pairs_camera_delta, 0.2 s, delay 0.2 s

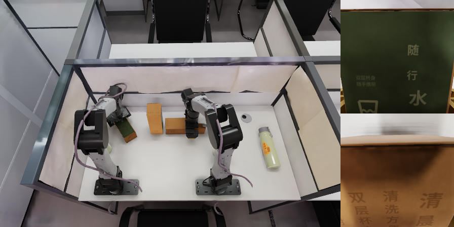R 108 70 1077, 0 52 85, 0 85 -52, 94. L -276 30 1105, -12 32 94, 82 -50 28, 65. Camera 992, -2 -51 -86

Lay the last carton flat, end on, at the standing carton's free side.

R: position x=+0 y=-34 z=-51 rotation rx=+1.1 ry=+0.2 rz=+0.2 grip=+1 | L: position x=+1 y=-12 z=-32 rotation rx=-0.2 ry=-2.9 rz=-5.0 grip=-3
